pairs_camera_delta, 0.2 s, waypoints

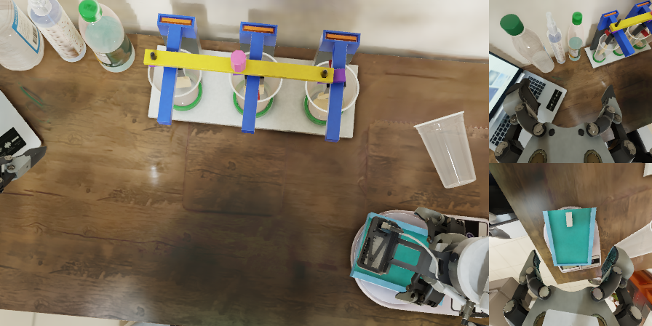R 243 134 894, -25 5 97, 35 -93 14, 121. L -317 -47 800, 33 -65 68, 91 41 -5, 121. Camera 1007, 0 -16 -99

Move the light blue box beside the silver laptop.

R: position x=-2 y=+2 z=+3 rotation rx=-1.0 ry=+1.2 rz=-2.1
